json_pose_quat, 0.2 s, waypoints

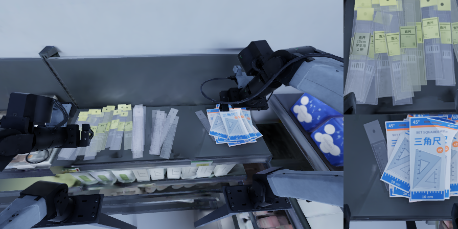R 254 -261 190, 36 0 -93, 1 -100 1, 98. L 200 293 139, 59 0 -81, 0 -100 0, 98. Camera -89 -1 573, 64 -6 -77, -6 -100 3
{"right": {"position": [0.254, -0.261, 0.190], "rotation": [0.002, 0.983, 0.005, 0.181], "gripper": 0.098}, "left": {"position": [0.200, 0.293, 0.139], "rotation": [0.001, -0.951, 0.002, -0.310], "gripper": 0.098}}

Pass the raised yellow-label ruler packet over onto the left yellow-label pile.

{"right": {"position": [0.254, -0.261, 0.191]}, "left": {"position": [0.201, 0.293, 0.141], "rotation": [0.000, -0.950, 0.000, -0.311]}}
